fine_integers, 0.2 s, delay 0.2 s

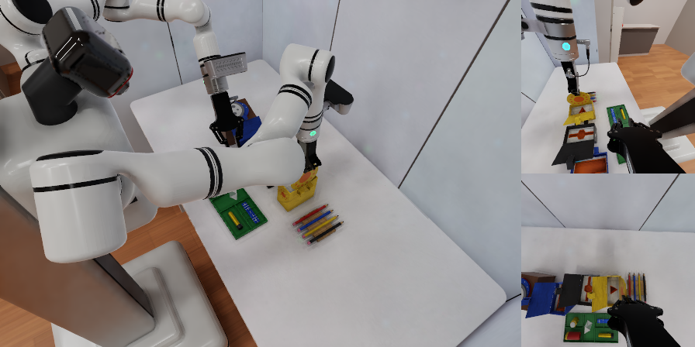R 440 -109 176, 11 2 -99, 6 -100 -1, 4. L 305 36 208, -11 -63 -77, -99 16 0, 22. Camera 66 -501 847, 31 52 -80, 85 -52 0
44038,-10879,17621,-31230,-880,-1673,380,30502,3595,20784,16476,-19368,5959,2178

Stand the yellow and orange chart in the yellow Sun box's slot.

44062,-10848,15619,-31244,-966,-1666,0,30508,3600,20787,16466,-19363,5971,2152
